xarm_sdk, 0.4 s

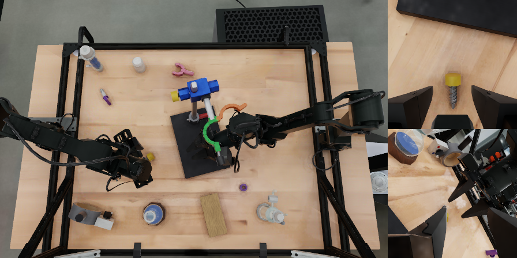R -57 6 135, -36 90 -24, 44 38 81, 36. L -59 164 59, 16 -32 -93, -89 -45 0, 49. Camera -160 -3 949, 21 1 -98, 0 -100 -1
right.set_servo_cartesian([-57.5, 5.7, 134.7, 106.2, -32.2, -167.3])
right.set_gripper_position(388)
left.set_servo_cartesian([-59.4, 163.8, 58.9, -179.7, -20.8, -63.5])
left.set_gripper_position(524)

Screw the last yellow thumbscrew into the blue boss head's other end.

right.set_servo_cartesian([-55.7, 14.5, 134.5, 105.6, -31.5, -166.2])
right.set_gripper_position(390)
left.set_servo_cartesian([-59.3, 163.8, 58.9, -179.7, -20.8, -63.4])
left.set_gripper_position(531)
